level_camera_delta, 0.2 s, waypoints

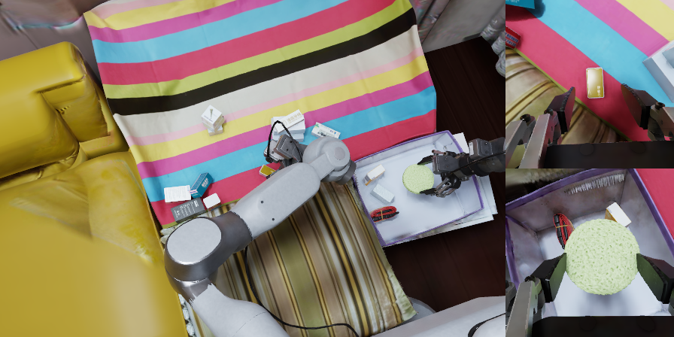R 429 1305 326, -50 87 0, 0 1 100, 75. L 49 1298 350, -31 94 16, 48 1 88, 53. Camera 1363, 0 97 26, 100 0 0

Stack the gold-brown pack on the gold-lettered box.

R507520499500500500494 L496518502500500500499
